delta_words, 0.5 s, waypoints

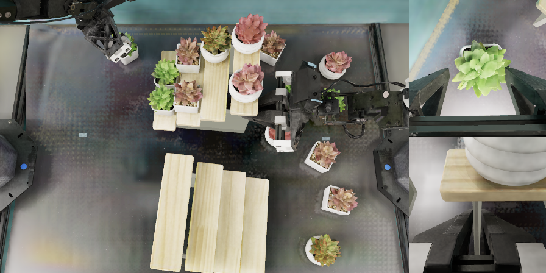R 101 686 262, -92 38 8, 8 -1 100, 7. L -180 744 460, 29 93 21, 58 0 -82, 60. Camera 811, 2 96 29, 100 -2 0

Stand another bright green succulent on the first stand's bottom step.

R close 7 L right 6 down 6 near 1 tipaway 0 close 60
